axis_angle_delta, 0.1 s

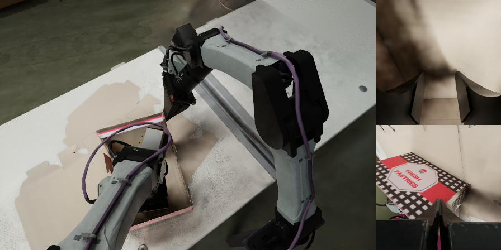R 414 -129 95, 14 65 -74, -22 -71 -67, 0. L 253 -3 20, 7 18 -98, 93 -37 -1, 43. Camera 99 -1 685, 39 -25 -89, -54 -84 0

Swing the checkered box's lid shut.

right position: -0.3 1.0 0.5; rotation: -0.95 -0.18 -0.27 4.4
left position: -0.5 0.3 -0.5; rotation: 0.06 1.00 0.07 1.5
